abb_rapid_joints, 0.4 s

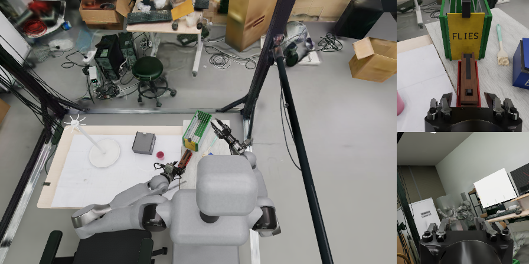R joints -64 73 22 111 40 -13 -22, 537 -41 295, 75 63 19, 65 -67 -35, 45. L joints 74 -22 5 -134 -63 24 -32, 353 160 54, 63 -30 -71, -42 -91 1, 60. Camera -105 30 1365, 47 1 -88, 1 -100 -1
T_ROB_R: MoveAbsJ [-64.3,72.6,21.8,111.3,40.4,-12.9,-22.1], vmax, fine, tool0;
T_ROB_R: g_MoveTo 44.7;
T_ROB_L: MoveAbsJ [73.5,-21.6,4.7,-133.7,-63.0,23.6,-31.6], vmax, fine, tool0;
T_ROB_L: g_MoveTo 59.6;

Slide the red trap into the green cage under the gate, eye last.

T_ROB_R: MoveAbsJ [-62.4,73.4,20.3,107.5,21.7,-14.6,-40.0], vmax, fine, tool0;
T_ROB_R: g_MoveTo 44.6;
T_ROB_L: g_MoveTo 59.9;
